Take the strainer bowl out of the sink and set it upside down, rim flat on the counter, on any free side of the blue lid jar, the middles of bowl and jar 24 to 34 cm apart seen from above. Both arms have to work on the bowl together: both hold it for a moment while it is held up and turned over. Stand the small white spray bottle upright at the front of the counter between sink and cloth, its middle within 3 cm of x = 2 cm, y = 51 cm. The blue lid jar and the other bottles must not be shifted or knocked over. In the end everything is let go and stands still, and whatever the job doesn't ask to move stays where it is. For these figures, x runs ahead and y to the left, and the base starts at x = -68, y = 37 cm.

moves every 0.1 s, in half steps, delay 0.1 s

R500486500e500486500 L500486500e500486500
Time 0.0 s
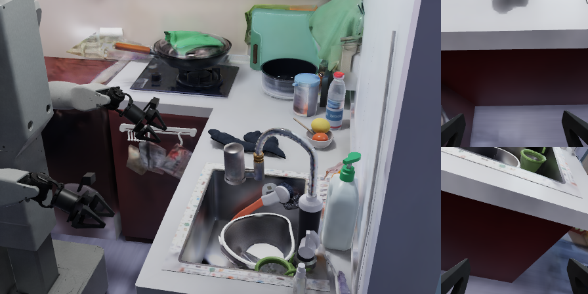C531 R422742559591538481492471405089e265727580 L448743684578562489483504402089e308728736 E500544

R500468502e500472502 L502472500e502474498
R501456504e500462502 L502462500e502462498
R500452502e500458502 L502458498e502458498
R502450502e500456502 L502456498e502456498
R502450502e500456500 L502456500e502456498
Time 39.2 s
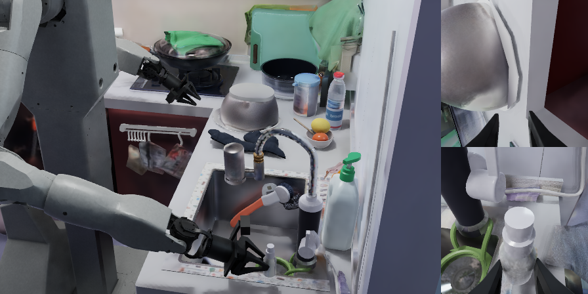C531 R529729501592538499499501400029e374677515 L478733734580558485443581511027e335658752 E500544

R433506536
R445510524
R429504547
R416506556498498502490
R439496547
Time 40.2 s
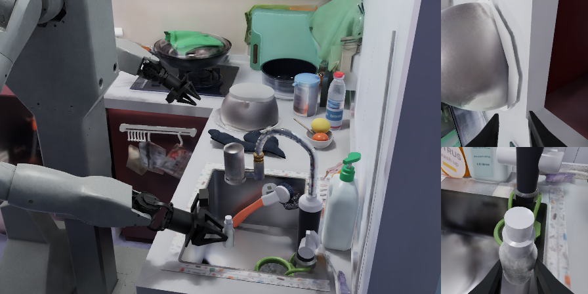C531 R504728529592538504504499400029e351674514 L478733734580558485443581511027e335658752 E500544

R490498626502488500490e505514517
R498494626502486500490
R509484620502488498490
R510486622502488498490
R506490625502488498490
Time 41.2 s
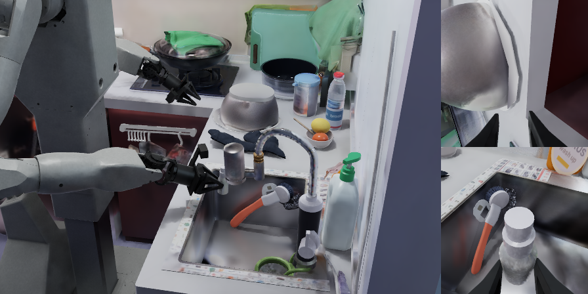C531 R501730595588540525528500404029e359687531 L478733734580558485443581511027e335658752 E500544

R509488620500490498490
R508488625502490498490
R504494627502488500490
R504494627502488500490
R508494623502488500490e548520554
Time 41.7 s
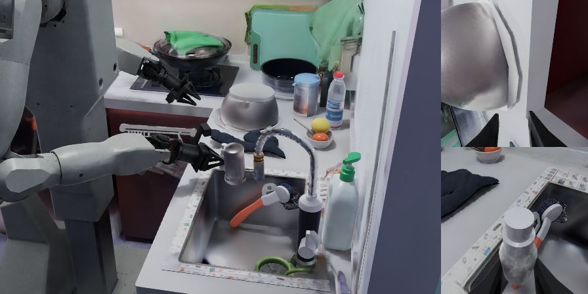C531 R502728625585540534537500407029e367694544 L478733734580558485443581511027e335658752 E500544

R510508612502492500490e548518554
R514524601500494498490
R515540574
R512546557
R505542528
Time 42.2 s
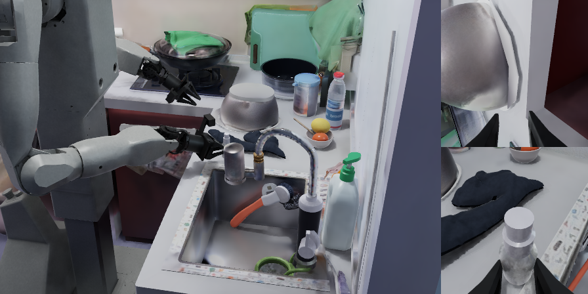C531 R504734646584539538542500409029e376698556 L478733734580558485443581511027e335658752 E500544

R502532510
R498518500
R500510500
R498506498
R498506498
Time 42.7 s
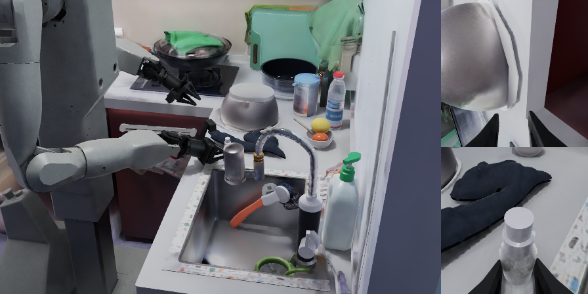C531 R505740649584539538541500409029e377699559 L478733734580558485443581511027e335658752 E500544

R496504499
R496504499
R496504499
R496504501
R498504500
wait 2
R498502498500500502526
R500500498500500502526
R493490497500500500524
R489474496502500498506
R467450486
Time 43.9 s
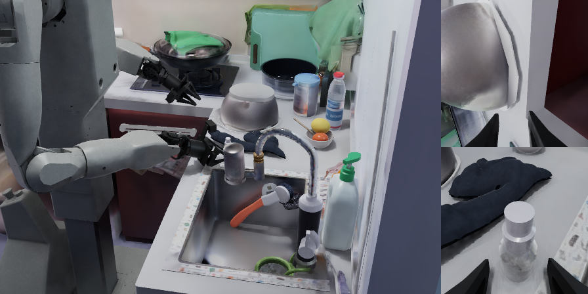C531 R504738649584539539542500409054e375698558 L478733734580558485443581511027e335658752 E500544

R448438473
R442436470
R448442471
R464454480
R475466486
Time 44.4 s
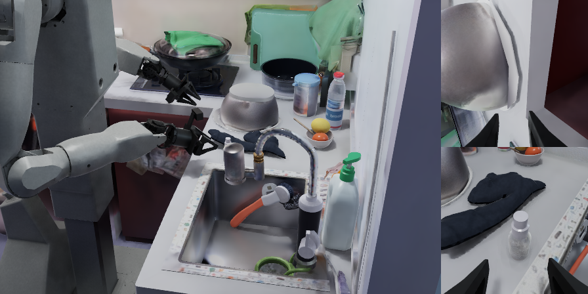C531 R493725644584539539542500409054e368696551 L478733734580558485443581511027e335658752 E500544

R488484492
R495492493
R499492496
R502492498
R502492498
R501492496
R500494498
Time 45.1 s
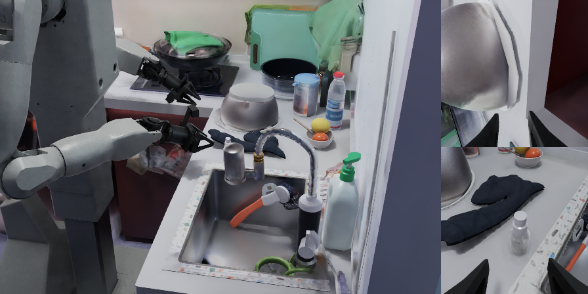C531 R491724643584539539542500409054e366695549 L478733734580558485443581511027e335658752 E500544

hold
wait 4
L508484501498498502500
L516468499499498506500
L538428495500496514494e515516495
L553398490501496518494e533526500
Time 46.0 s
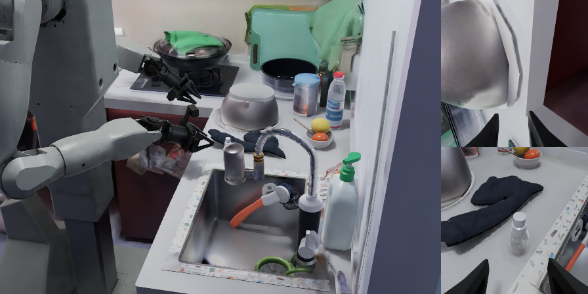C531 R491724643584539539542500409054e366695549 L478730735574566487435575511025e338659754 E500544

L583384485501494516491
L592400480500496522495
L613422482502496524493e646544545
L625436482504494524500e672540543
L617458483502494524495e667530535
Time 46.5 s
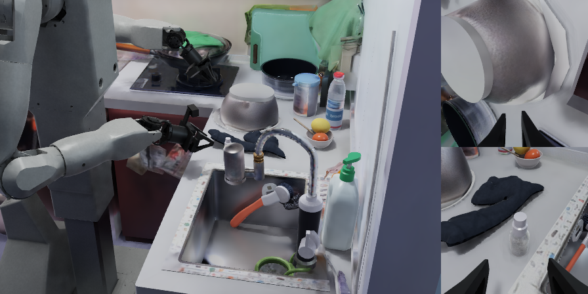C531 R491724643584539539542500409054e366695549 L497710733563577492423563508012e357665760 E500544

L603472486502494524500e657518535
L606468491502494522500e659508535
L603468494503494520500e652500530
L598474493502494520500e645496525
L594478493503494518500e637492518
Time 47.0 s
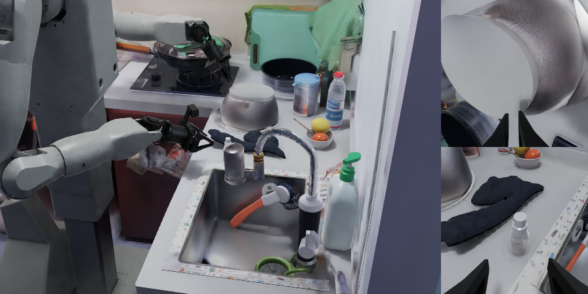C531 R491724643584539539542500409054e366695549 L510709730551586494414552506009e379669764 E500544

L592480494503494518500e632490511
L590478494503494518500e627488506
L586480495501494516500e622488501
L587480497501494516500e619488495
L569480500502496512500e592488494
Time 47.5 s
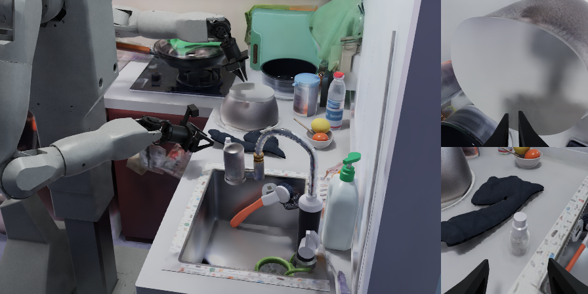C531 R491724643584539539542500409054e366695549 L525708728539592497408539503009e402668765 E500544

L567482498502496512500e590490490
L570480496500494512500e589490484
L590480492501494518500e620488469
L612480490502492524500e648484451
L628492488501492528491e665480434
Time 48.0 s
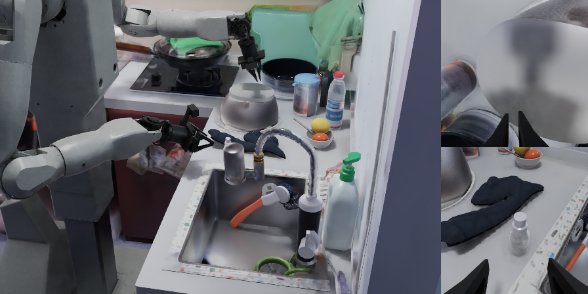C531 R491724643584539539542500409054e366695549 L536707727530595499405530501009e418667762 E500544

L644502485502490532491e684474417
L627530484501492528500e660480419
L611554484502494524500e637484423
L589560488501494518500e609486436
L567560490502496514500e580490449
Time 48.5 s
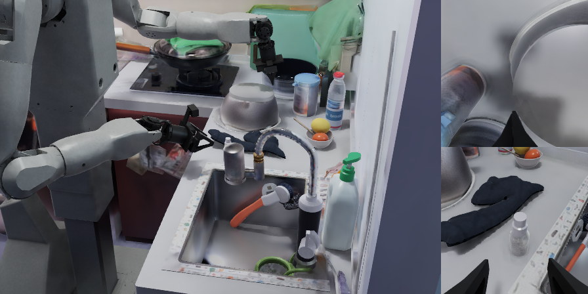C531 R491724643584539539542500409054e366695549 L551714726517599500401517497000e436667754 E500544

L545542492501498508500e551492467
L526516495
L510498498
L503496504
hold
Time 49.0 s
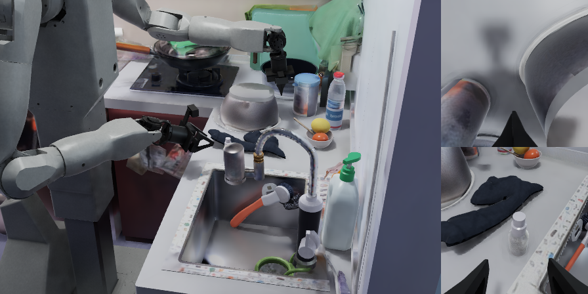C531 R491724643584539538542500409054e365695549 L557720724513599501401513497000e444666749 E500544

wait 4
L492500499
L482500499
L475500498
L469504497
L469504497
L471502499e480490526
L474502501e482486526
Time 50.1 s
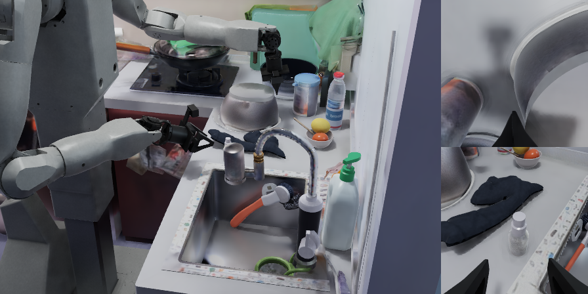C531 R491724643584539538542500409054e365695549 L551720723513599500401513497000e440666752 E500544

L481496506
L480500502
L481504495
L485506495
L489506498
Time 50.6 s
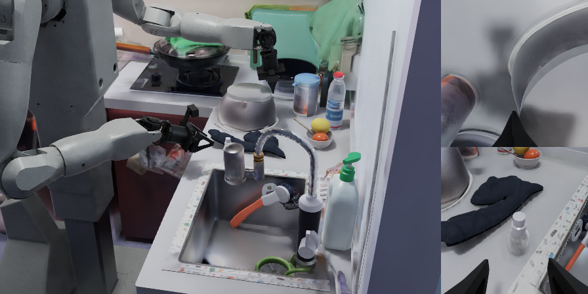C531 R491724643584539538542500409054e365695549 L548719724514599501401514497000e438664755 E500544

L498498498
L506492499
L512470500500500500515e516476509
L516448499500498500515e521468516
L517430505500498498527
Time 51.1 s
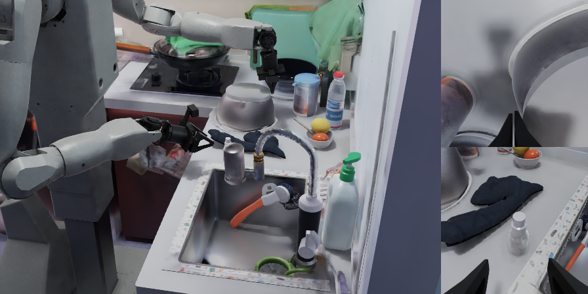C531 R491724643584539538542500409054e366695549 L548717724512599501401512497013e438662756 E500544

L515424503500500498517
L506444499500500500509
L504464497
L502484498e504478513
L499494496e502482512
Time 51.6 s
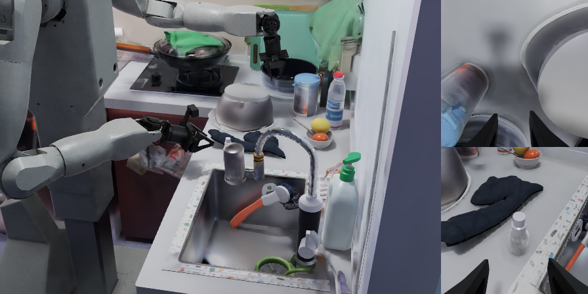C531 R491724643584539538542500409054e366695549 L551706725513599501401513496029e441658759 E500544

L500494502
L503492504
L502494500
L502496500
L502496500
L502496498
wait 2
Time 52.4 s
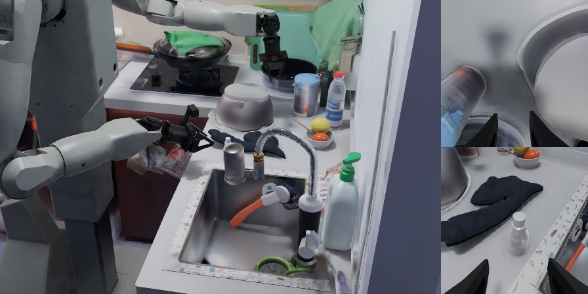C531 R491724643584539538542500409054e366695549 L550706724512599501401512497029e442656760 E500544

hold
hold
hold
hold
hold
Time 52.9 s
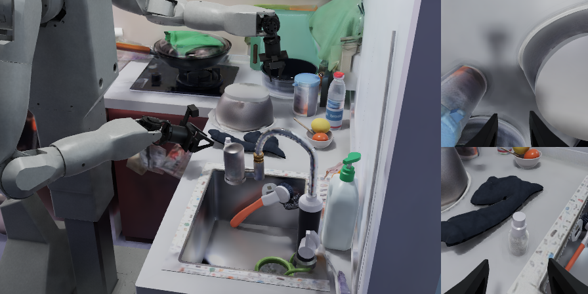C531 R491724643584539538542500409054e366695549 L550706724512599501401512497029e442656760 E500544

hold
hold
hold
hold
hold
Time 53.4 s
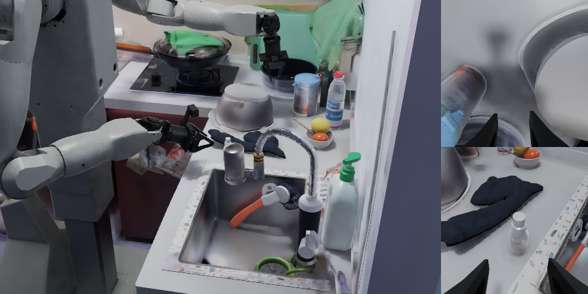C531 R491724643584539538542500409054e366695549 L550706724512599501401512497029e442656760 E500544

hold
hold
hold
hold
hold
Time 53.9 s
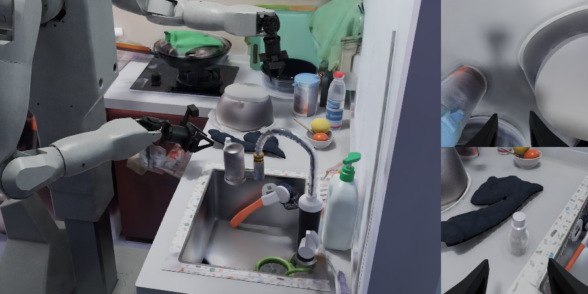C531 R491724643584539538542500409054e366695549 L550706724512599501401513497029e442656760 E500544

done
